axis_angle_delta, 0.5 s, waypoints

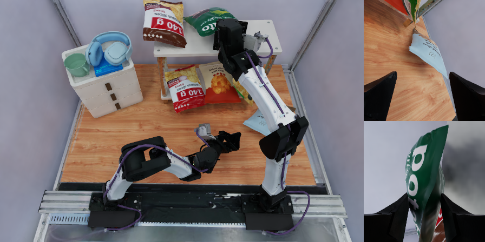R 534 -105 435, 96 -17 -20, -20 0 -98, 46. L 250 -163 138, 89 -46 -1, -28 -57 77, 83. Camera -166 13 953, 51 2 -86, 2 -100 -2

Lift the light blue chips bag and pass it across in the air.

right position: 0.8 -0.6 1.8; rotation: 0.60 -0.77 -0.20 4.9; gripper: 3.9
left position: -0.1 -7.1 -2.6; rotation: -0.69 0.72 0.02 19.2; gripper: 8.3
